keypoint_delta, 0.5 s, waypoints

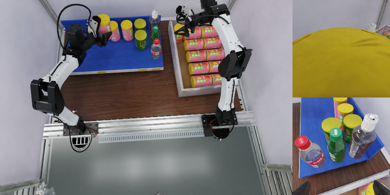R 159 781 672, -78 59 18, 20 -3 98, 86. L -226 765 636, 58 27 77, 79 3 -61, 68. Camera 1031, -1 95 32, 100 1 0

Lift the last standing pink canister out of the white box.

R583594572488482517498487505 L455619567431474576421480512
